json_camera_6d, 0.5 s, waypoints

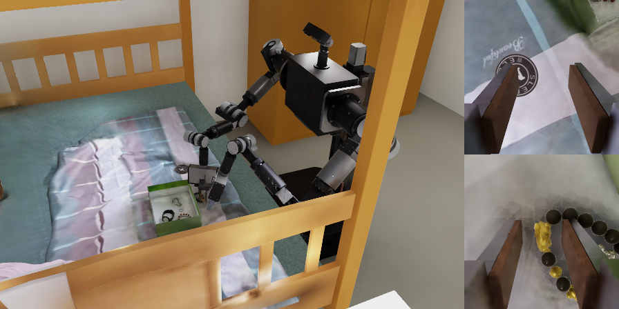R -138 211 1975, -3 92 38, -98 -10 15, 23. L -88 205 1664, -33 79 51, 16 -49 86, 30. Camera 1308, 0 -83 -56
{"right": {"position": [-0.138, 0.211, 1.975], "rotation": [-0.172, 0.372, -0.912, -0.984, -0.098, 0.146], "gripper": 0.023}, "left": {"position": [-0.088, 0.205, 1.664], "rotation": [-0.931, -0.364, -0.037, 0.157, -0.490, 0.858], "gripper": 0.030}}

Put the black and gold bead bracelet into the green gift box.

{"right": {"position": [-0.139, 0.212, 1.976], "rotation": [-0.171, 0.373, -0.912, -0.985, -0.100, 0.144], "gripper": 0.000}, "left": {"position": [-0.089, 0.204, 1.664], "rotation": [-0.931, -0.364, -0.038, 0.157, -0.491, 0.857], "gripper": 0.029}}
